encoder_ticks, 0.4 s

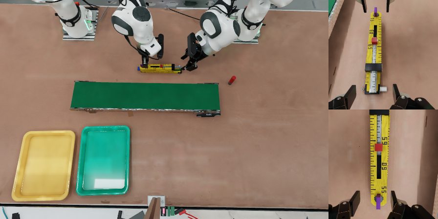R joints 46 15 13 -132 -9 145 -25, 270 -77 81, 0 -1 -100, 100 1 0, 56. L joints -56 8 2 -148 -109 159 140, 267 128 67, 1 -59 -81, -100 -1 0, 66. Camera 865 19 1036, -32 1 -95, -1 100 1
2567,2215,2192,551,1951,3693,1760,56,1412,2136,2069,365,806,3861,3639,66

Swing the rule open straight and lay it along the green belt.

2570,2260,2185,563,1933,3732,1772,56,1408,2240,2067,441,765,3856,3690,66
